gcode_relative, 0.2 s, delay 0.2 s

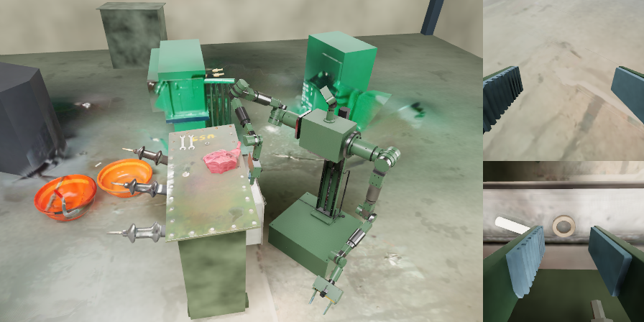R 521 -207 -57, 11 -9 -99, 62 78 0, 41. L 641 407 -550, 75 1 -66, -2 -100 -4, 86. Base. Head -43 36. Camera 1686 805 1218, -59 -55 -59, -68 73 0

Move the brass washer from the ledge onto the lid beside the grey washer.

T1 G91 G1 X0.7 Y-1.2 Z-7.4 A0.1 B0.0 C-0.1 S41.2
